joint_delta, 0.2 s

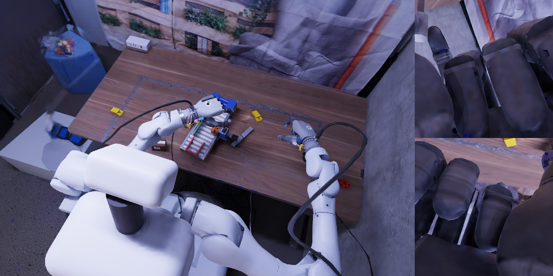R joints -86 -66 27 -114 -1 4 24, 525 -329 227, 21 42 -88, -97 22 -13, 46, tips -55 -136 241, -50 -192 241, -19 -136 143, 4 -133 146, 21 -137 140. L joints 53 16 23 -119 66 -20 -21, 493 -98 242, 40 -39 -83, 78 -32 53, 9, tips -76 156 213, -76 175 214, -35 142 113, -14 142 110, 7 145 107. Camera -170 -242 1221, 48 18 -86, 34 -94 0

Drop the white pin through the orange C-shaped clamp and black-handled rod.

R500500500500500500500502t500500500i500500500m500500500 L518472480478479563419491t500500500m500500500
